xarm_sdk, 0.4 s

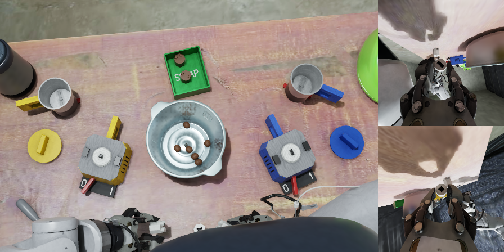R 179 -59 44, 16 65 -74, -79 53 30, 26. L 199 103 87, 7 -64 -77, 99 -1 10, 26. Camera 194 27 1082, 22 -2 -98, -9 -100 0
right.set_servo_cartesian([179.0, -59.0, 43.7, 157.9, 36.9, -137.5])
right.set_gripper_position(186)
left.set_servo_cartesian([198.6, 102.8, 86.7, 172.3, 39.3, 84.4])
left.set_gripper_position(187)

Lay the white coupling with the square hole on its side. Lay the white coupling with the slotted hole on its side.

right.set_servo_cartesian([197.8, -93.7, 40.4, 179.5, 31.8, -105.0])
right.set_gripper_position(0)
left.set_servo_cartesian([200.4, 100.6, 48.3, 177.3, 32.4, 88.3])
left.set_gripper_position(1)
